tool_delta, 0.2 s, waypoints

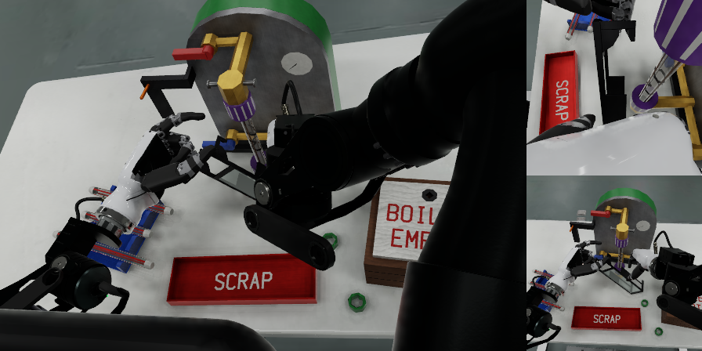R -116 592 408, -61 79 8, 19 4 98, 42, tips -42 120 189, -43 179 205, -49 122 151, -69 128 142, -89 134 133. L -199 515 438, 88 -36 30, -29 7 95, 60, tips 37 83 198, 40 173 210, 44 111 154, 66 116 149, 87 119 142. Camera 714, -18 81 56, 98 22 0

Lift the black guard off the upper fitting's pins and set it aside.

R501501507500501500506t500500500i500500500 L500500500500499499498t500500500i500500500
